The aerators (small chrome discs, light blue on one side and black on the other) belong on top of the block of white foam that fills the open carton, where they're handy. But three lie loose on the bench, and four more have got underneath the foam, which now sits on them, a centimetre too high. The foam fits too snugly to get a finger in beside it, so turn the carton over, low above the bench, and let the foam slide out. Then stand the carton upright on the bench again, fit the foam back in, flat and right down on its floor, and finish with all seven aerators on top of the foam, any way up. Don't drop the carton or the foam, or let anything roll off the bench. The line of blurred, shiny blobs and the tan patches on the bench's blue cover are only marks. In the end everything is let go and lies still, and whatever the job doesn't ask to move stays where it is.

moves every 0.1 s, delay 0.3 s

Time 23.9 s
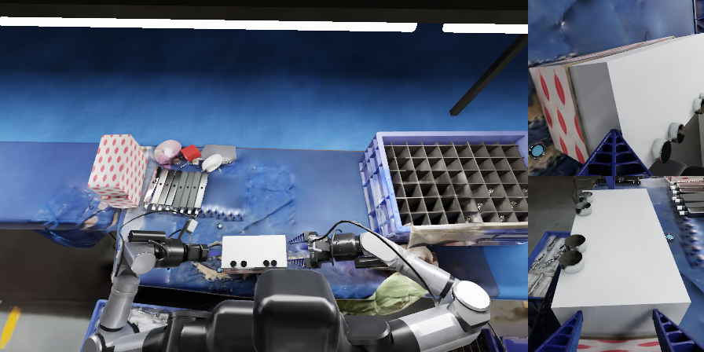C564 R521752299408538498498501600058e630697258 L465752298573565520568428484000e397726228

R496509498501499492500 L505512497
R496508498501500495500 L505512498
R495508498500500497500 L504511497
R497504498 L502505497
R499498499 L500500498
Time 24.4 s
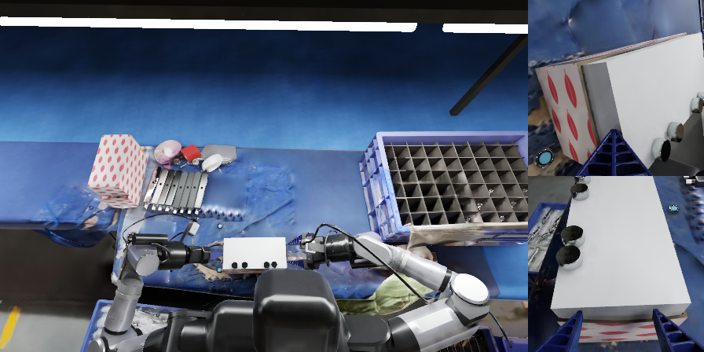C564 R522759299414552498498500600058e629695261 L465758297573565520568429483000e399728226

R501497499 L499498498
R503498500 L498498498
R504499500 L496499499
R505500500e502503495 L495500500
R503500501 L497500501
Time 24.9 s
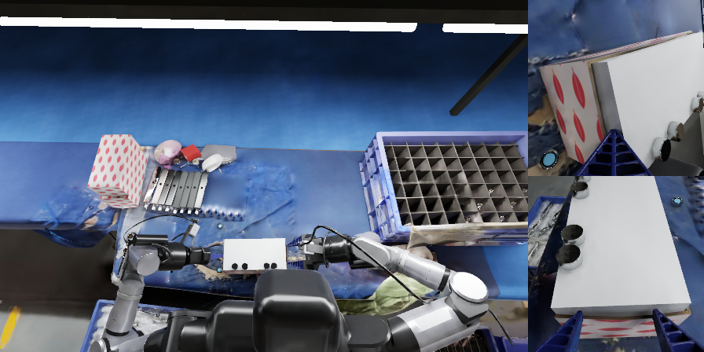C564 R522760298415553498497500600058e629694262 L465760297574564520567428483000e400729225

hold
hold
hold
hold
R505493500 L496498499503504502514
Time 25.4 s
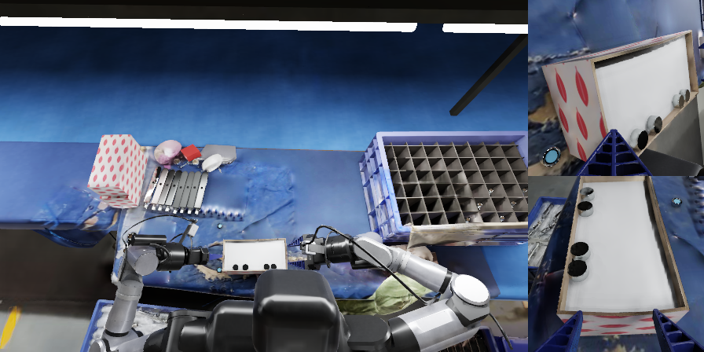C564 R523760298415553498497500600058e630694260 L464760297575564519567427483000e400729225

R509485499 L493496498505507504506
R515479498 L490496497508513506506
R518476496 L489496496511518508500
R523478495 L488498495513523510511
R525480494 L487501494515526511509
R521486494 L489505493516527511513
R517490496 L490507492516527511509e489479507
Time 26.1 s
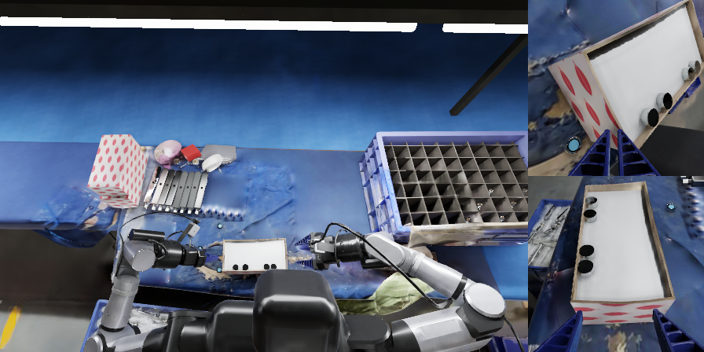C564 R530751298415553498498500600058e632687255 L459759294571569512567439458010e397726228

R509495497 L492508491515527512513e488476505
R503499500 L493511489515527512509
L495513490515528512513
L496515490515528512509e495488500
L499517492514524510511e495489498
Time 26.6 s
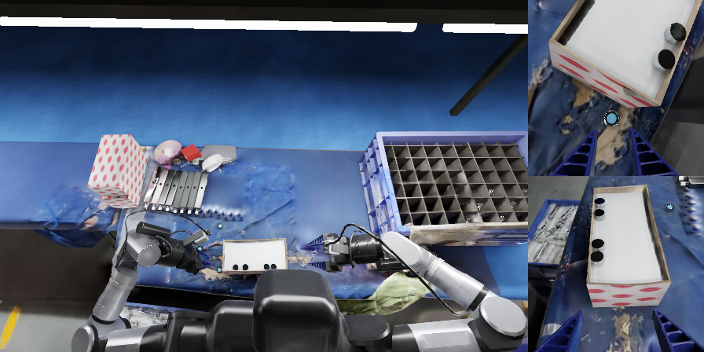C564 R538745296415553498497500600058e633678248 L454762291557582501544471415031e393718233

L500519491511520508507
L504518493506512505500
L506517495501504502500
L505510497
L502503499
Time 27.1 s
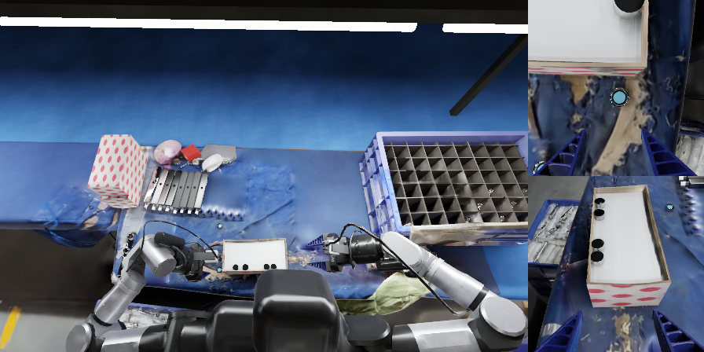C564 R538745296415553498497500600058e633678248 L452770288541591502507499400047e391715233

hold
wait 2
L504506500
L508511499
L510514498500500499493
L510515498501501499493
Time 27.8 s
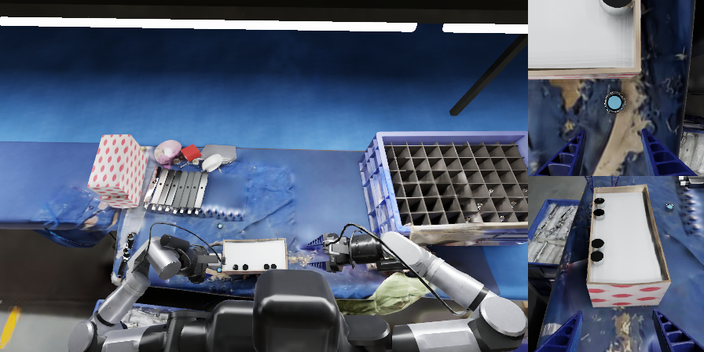C564 R538745296415553498497500600058e633678248 L454774287540592501504500400047e392717233

L509515498
L508513498
L506510499
L504508499
L502505499499500500473
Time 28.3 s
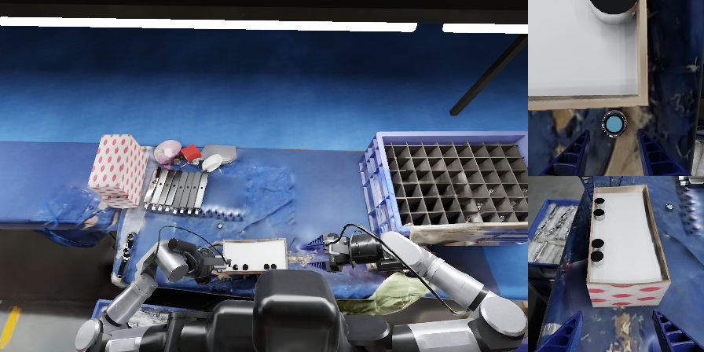C564 R538745296415553498497500600058e633678248 L458781287541591502504500400041e394721233

L501502500499500500473
L500500500500500500485e497495502
L500500499500500500493e497495501
L499500498500500500493
L500500498499500500493
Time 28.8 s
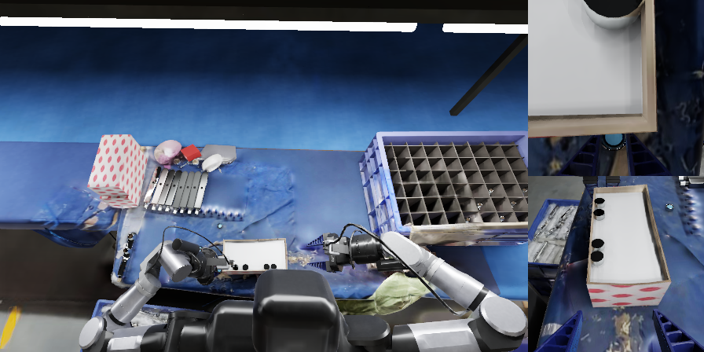C564 R538745296415553498497500600058e633678248 L459784287541591502504500400021e395722233

hold
hold
hold
hold
hold
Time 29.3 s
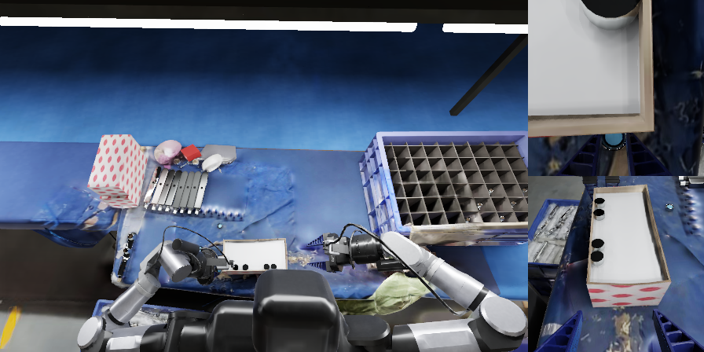C564 R538745296415553498497500600058e633678248 L459784286541591501503500400021e394721234

hold
L498493500
L495486500
L493470502
L494458502
L501449507
L509443509
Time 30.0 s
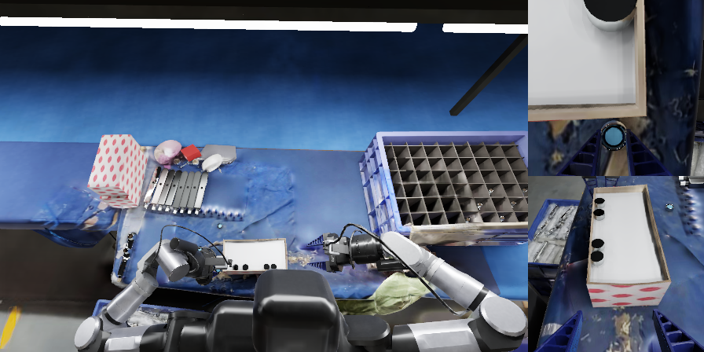C564 R538745296415553498497500600058e633678248 L458779286541591500504498400022e393718235

L526452516503501501490
L539463521503501501490
L550484521502502500504e519488565
L554501524e531505563
L547514518500502500490
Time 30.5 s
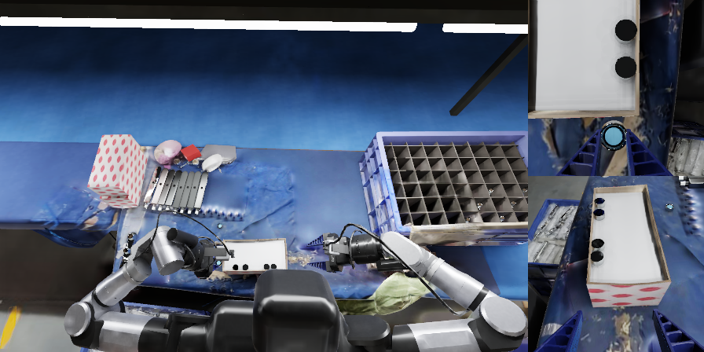C564 R538745296415553498497500600058e633678248 L465755290541591501505499400021e391708249

L539520515
L524522509500501500504
L513519504
L505515501500500500490
L503511500
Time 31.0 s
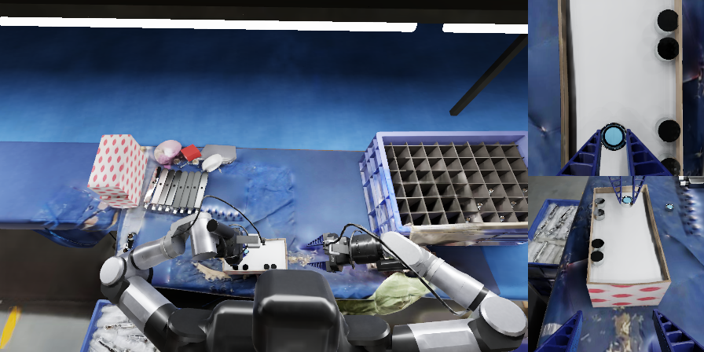C564 R538745296415553498497500600058e633678248 L487759300541591502504500400021e404711274

L501506500499500500504
L501502500
L501500499500500500490
hold
hold
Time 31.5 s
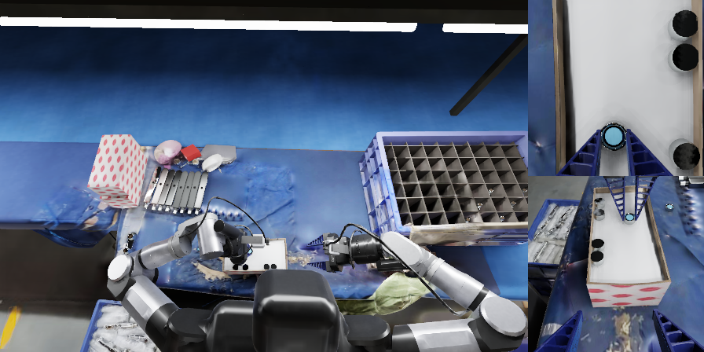C564 R538745296415553498497500600058e633678248 L489765301541591501504500400022e406715275

L501500500500501500504
hold
L500500500500500500490
hold
L500500500500500500504
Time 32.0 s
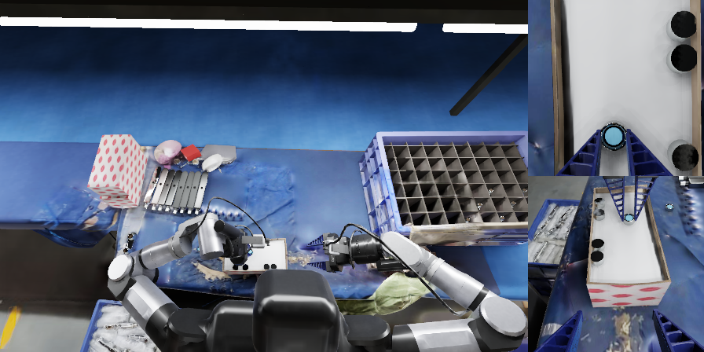C564 R538745296415553498497500600058e633678248 L489765301541591501504499400022e406715275

L500500500500500500514
L500499500500500500513
L497492503500500500509
L494484505
L479478518501497501500
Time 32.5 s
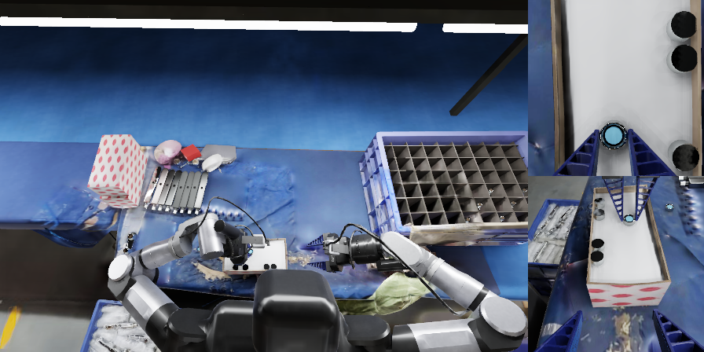C564 R538745296415553498497500600058e633678248 L489765301541591501504499400029e406715275

L467476527501495502500
L453484539501491503508
L444493545500490503508
L442510545499489503509
L444522543500489503505e492496489
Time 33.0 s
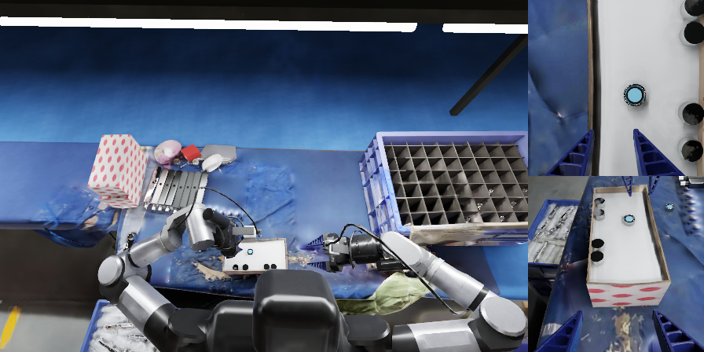C564 R538745296415553498497500600058e633678248 L479756308539592502508499400036e402709274

L458533531499491502505e496504492
L471539521499494501500
L487533509
L495524503
L500511501
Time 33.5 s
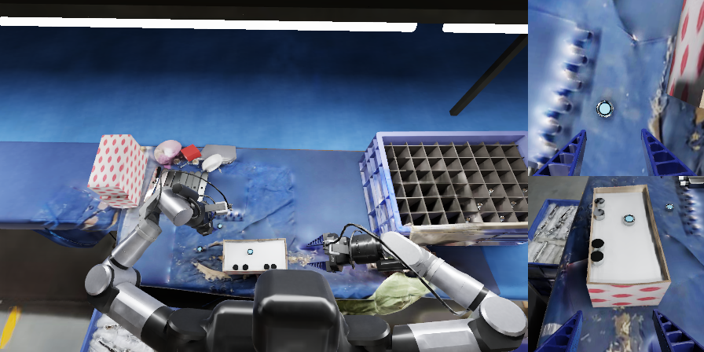C564 R538745296415553498497500600058e633678248 L454765328534594509523501403047e398706269

L500504500
L500501501
hold
hold
hold
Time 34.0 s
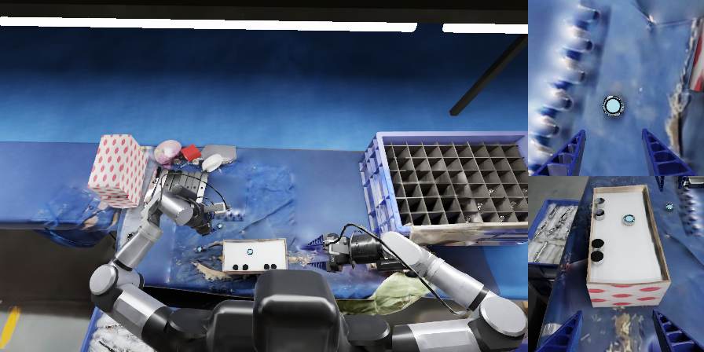C564 R538745296415553498497500600058e633678248 L451773329534594508524500403048e399710268

L502506501
L505511501
L507515500500500501492
L507517501500499501492
L506516500499500500495
L505514500
L503511501
L503508501
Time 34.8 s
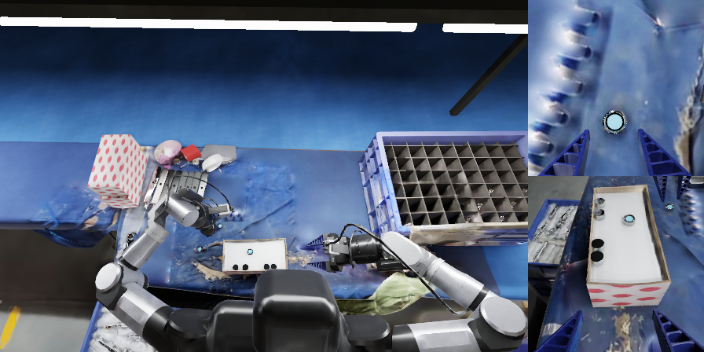C564 R538745296415553498497500600058e633678248 L454779330533594509525500403041e401713269

L501505500500500500474
L501502500500500500474
L500501500500500500486
L500500500500500500493
L500500500500500500493
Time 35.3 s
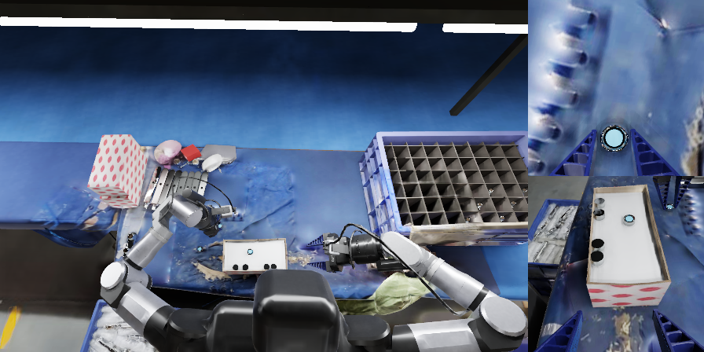C564 R538745296415553498497500600058e633678248 L456784330533594508524500403025e402715270

L500500499500500500493
L501492498
L501483498
L505465495
L509453491
L517447482
L522447474
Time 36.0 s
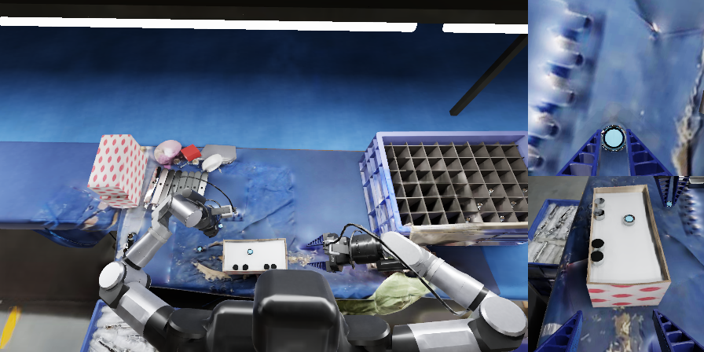C564 R538745296415553498497500600058e633678248 L456779329533594507525499403021e401713270

L530458465
L535468459
L535491457
L533509460
L522521470
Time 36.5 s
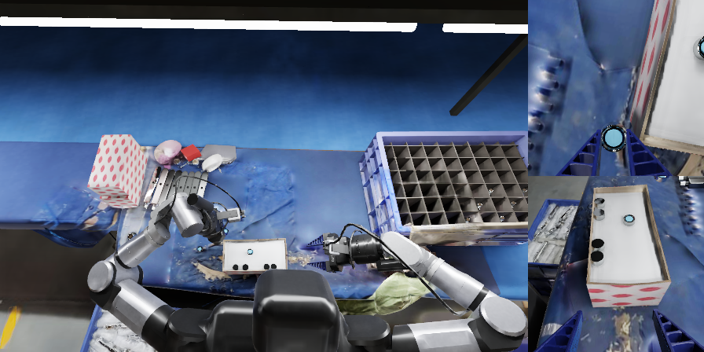C564 R538745296415553498497500600058e633678248 L468756316533594508526499403021e399705271

L512523483
L505519492e499505496
L502514494e498502497
L499506499
L499502499
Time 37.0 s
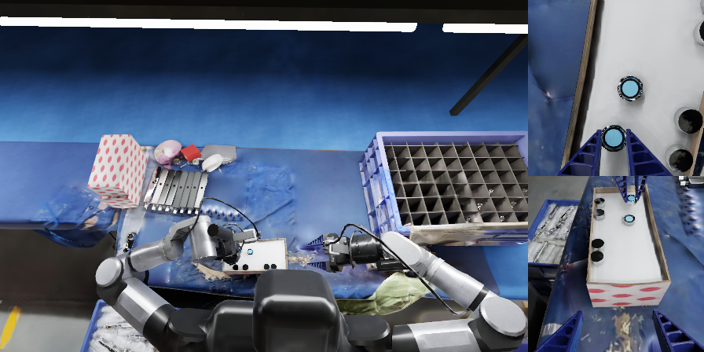C564 R538745296415553498497500600058e633678248 L480762302533594508525500403021e402709273

hold
hold
L500500500500500500514
L500499500500500500514
L496492500500500500509
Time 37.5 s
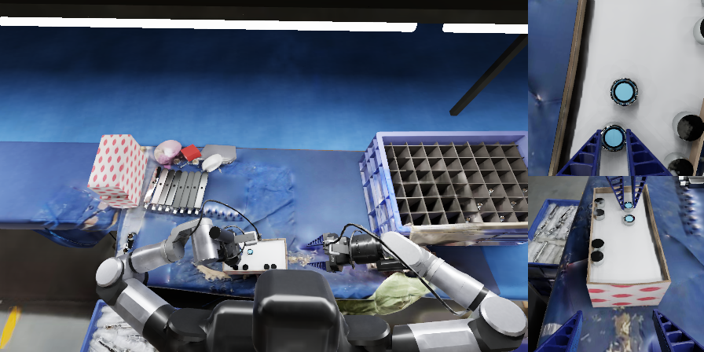C564 R538745296415553498497500600058e633678248 L480765301533594508524500403021e401709272

L492485501
L475478505
L460475506
L442484509501498500508
L431493510501498500508
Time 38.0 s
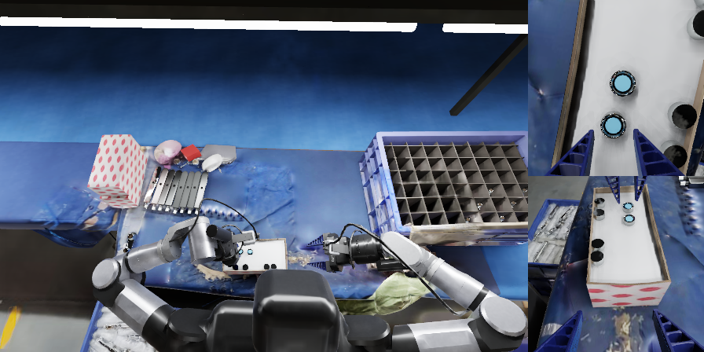C564 R538745296415553498497500600058e633678248 L477761301534594507524499403034e399706269

L427511509500498501509
L429523509499498501505e491497460
L447534505498497500505e496517475
L466539505500497500500
L484531501
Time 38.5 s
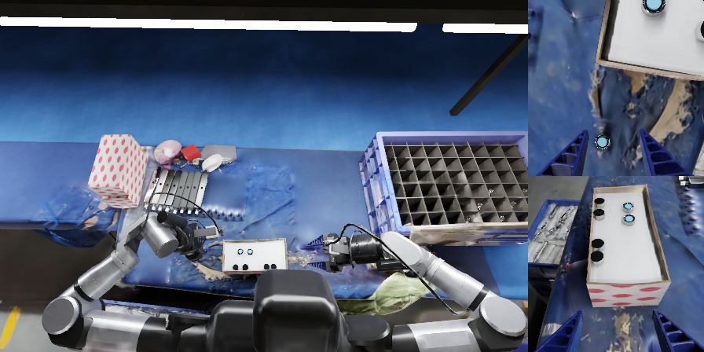C564 R538745296415553498497500600058e633678248 L446758304534594508522501402044e388689247

L495522499
L500510500
L501503500
hold
hold
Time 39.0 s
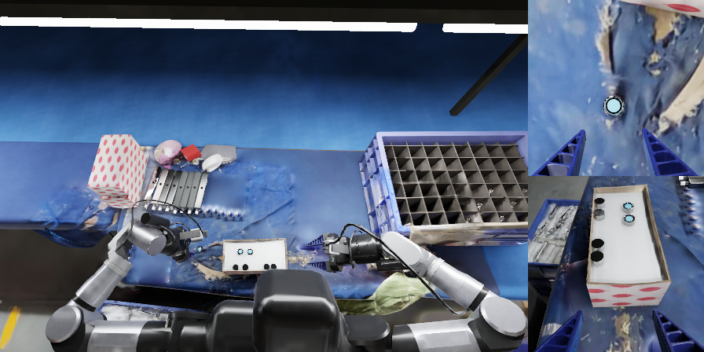C564 R538745296415553498497500600058e633678248 L433773305533594509524500403048e387697241

L503508502500500499495
L506517502500500499495
L508520501499500500494
L508519502
L506515502
L505512501
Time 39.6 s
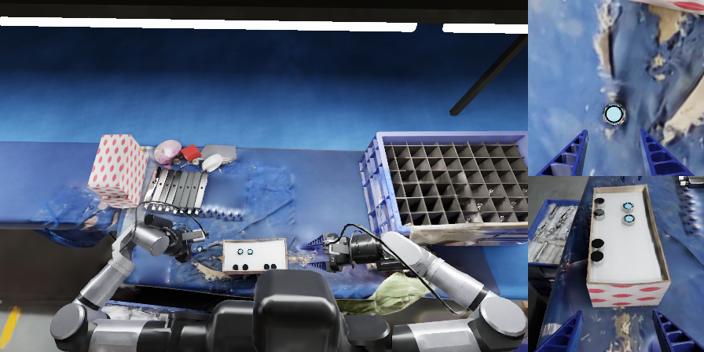C564 R538745296415553498497500600058e633678248 L435778306533594508524500403043e388700242

L503506501500499500473
L501502500500499500473
L500500501500500500485
L501500500500500500493
L501500500500500500493
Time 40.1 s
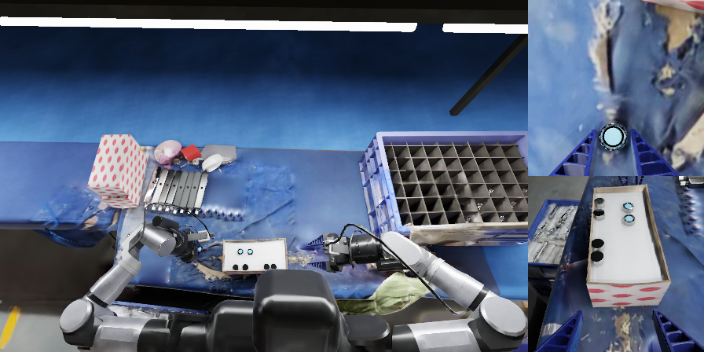C564 R538745296415553498497500600058e633678248 L437784306533594508525500403025e389705244

L501500500500500500493
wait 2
L501492500
L502483499
L506467500
L511457499
L522450498
L531447497
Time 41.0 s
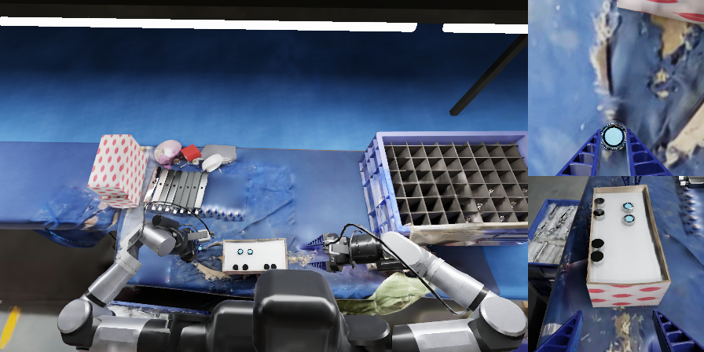C564 R538745296415553498497500600058e633678248 L438779306533594508525499403021e389702245

L544456494
L552467493
L553492490
L549510492
L532520492
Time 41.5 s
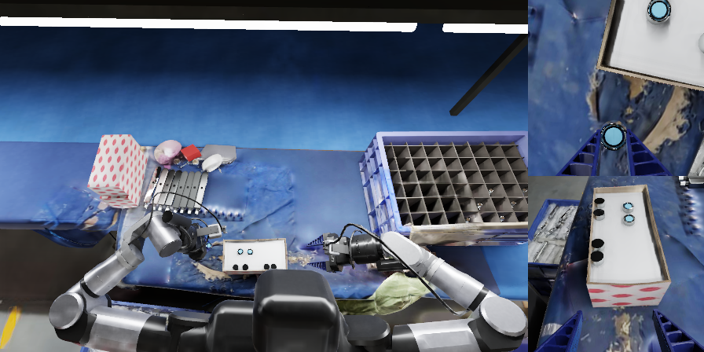C564 R538745296415553498497500600058e633678248 L454756304533594508527499404021e389694252

L517522495
L507518497
L503513497
L501507499
L500503499
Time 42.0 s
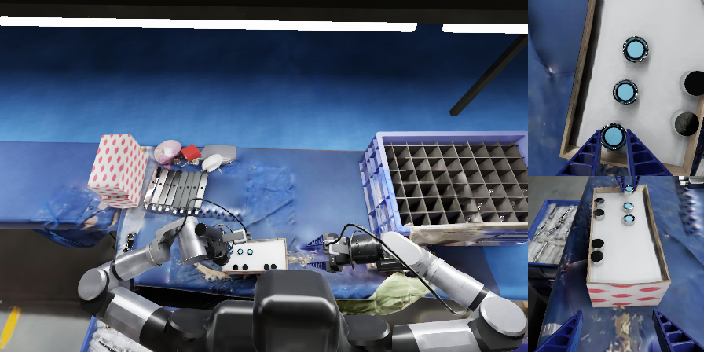C564 R538745296415553498497500600058e633678248 L472762301533594509525500403021e395703265

hold
hold
hold
L500500500500500500514
L500499500500500500513
L499492501500500500509
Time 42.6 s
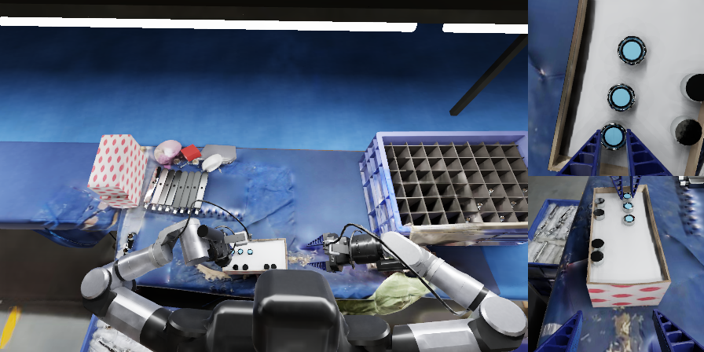C564 R538745296415553498497500600058e633678248 L472765301533594508525500403021e396705265

L499485501
L491474507
L485467510
L475470516502499500511
L469476519501499500511
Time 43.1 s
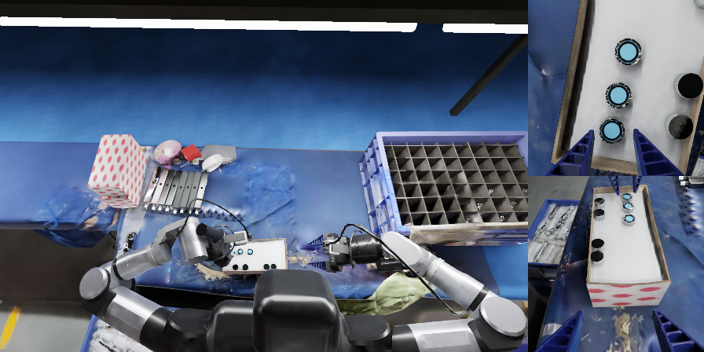C564 R538745296415553498497500600058e633678248 L472761300533594507524499403034e395703265

L465486519500498500512
L465491520501499500507
L473496514500499500505
L482498510
L491499504
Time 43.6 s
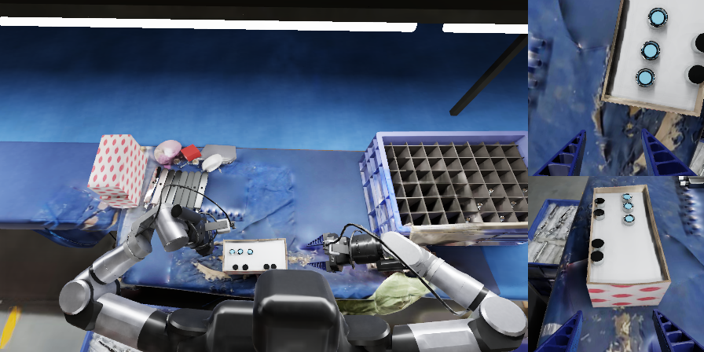C564 R538745296415553498497500600058e633678248 L456749309533594508523500403050e391693259

L497499501
hold
hold
hold
hold
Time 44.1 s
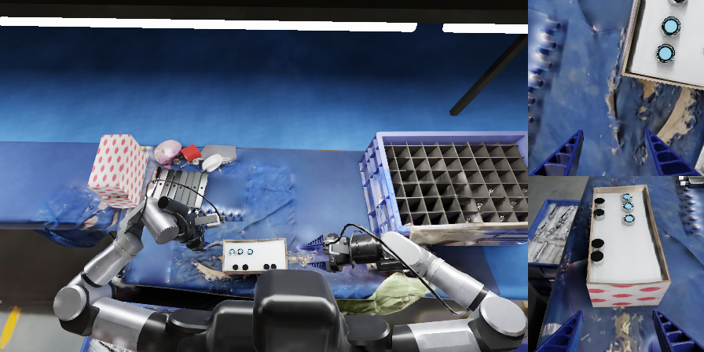C564 R538745296415553498497500600058e633678248 L451748311533594508525500403052e390692257

hold
hold
hold
hold
hold
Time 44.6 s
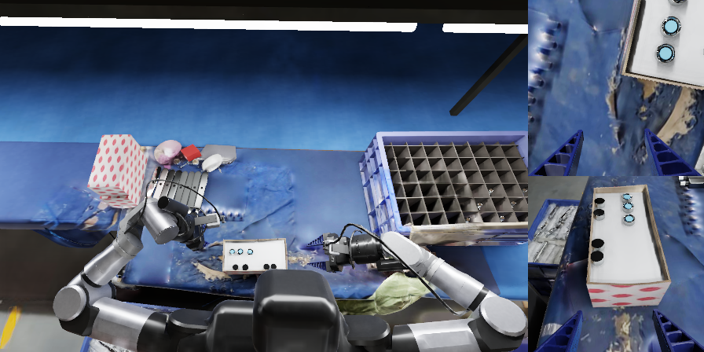C564 R538745296415553498497500600058e633678248 L451748311533594508525500403052e390691256

hold
hold
hold
hold
hold
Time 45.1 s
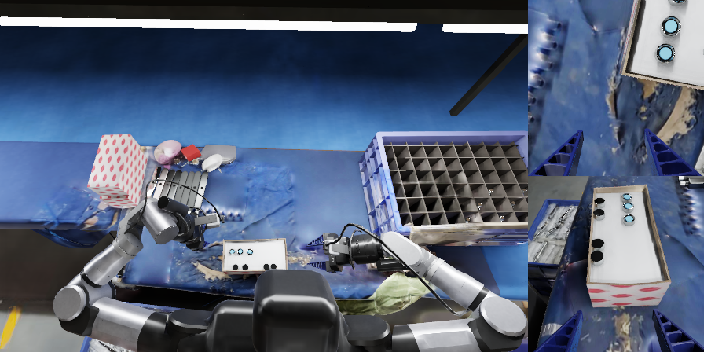C564 R538745296415553498497500600058e633678248 L451748311533594508525500403052e390691256

done
